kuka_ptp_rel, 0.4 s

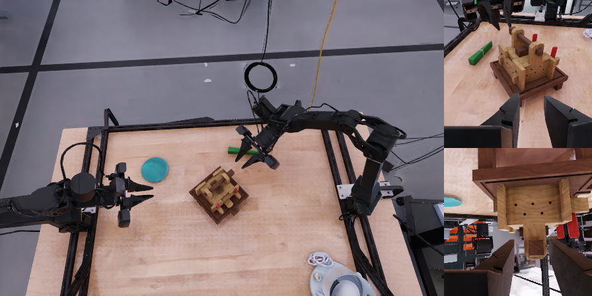R joints -41 108 65 -24 -59 121, 144 -79 125, -50 73 -46, -84 -55 5, 26. L joints 11 28 15 -10 1 -1, 43 207 174, 15 -91 -38, -99 -16 1, 20. Camera -231 -5 996, 44 -1 -90, -6 -100 -1

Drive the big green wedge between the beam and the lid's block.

R: PTP_REL {A1 -0.68, A2 -4.78, A3 -7.48, A4 8.95, A5 28.52, A6 23.75}
R: GRIP(25.4)
L: GRIP(18.6)
